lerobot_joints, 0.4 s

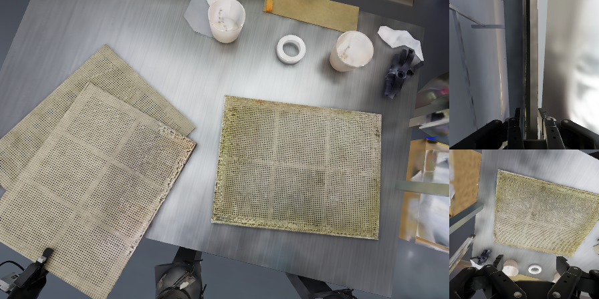R joints 44 -127 110 -95 -71 -41, 372 -228 423, 47 13 -87, -29 96 -2, 88. L joints 170 -39 94 -56 -155 -91, 50 733 11, 95 -31 0, 0 0 100, 31. Camera 435 231 686, 12 -2 -99, 20 -98 4
{"right_j1.pos": 44.5, "right_j2.pos": -127.4, "right_j3.pos": 110.3, "right_j4.pos": -95.1, "right_j5.pos": -70.5, "right_j6.pos": -41.1, "right_grip.pos": 100, "left_j1.pos": 170.1, "left_j2.pos": -39.0, "left_j3.pos": 94.0, "left_j4.pos": -55.6, "left_j5.pos": -154.7, "left_j6.pos": -90.6, "left_grip.pos": 36}

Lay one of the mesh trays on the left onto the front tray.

{"right_j1.pos": 44.5, "right_j2.pos": -127.4, "right_j3.pos": 110.3, "right_j4.pos": -95.1, "right_j5.pos": -70.5, "right_j6.pos": -41.1, "right_grip.pos": 100, "left_j1.pos": 170.1, "left_j2.pos": -39.7, "left_j3.pos": 94.1, "left_j4.pos": -55.2, "left_j5.pos": -154.8, "left_j6.pos": -90.6, "left_grip.pos": 23}
